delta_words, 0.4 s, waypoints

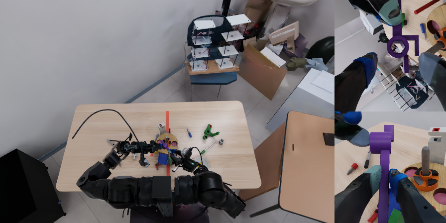R -7 1034 375, -79 10 61, 62 21 76, 10. L -61 1000 387, 83 52 20, -55 80 22, 44. Camera 1224, -2 86 52, 100 2 0

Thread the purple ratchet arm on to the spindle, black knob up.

R right 0 close 10 L right 13 down 7 away 2 tipaway 0 close 1
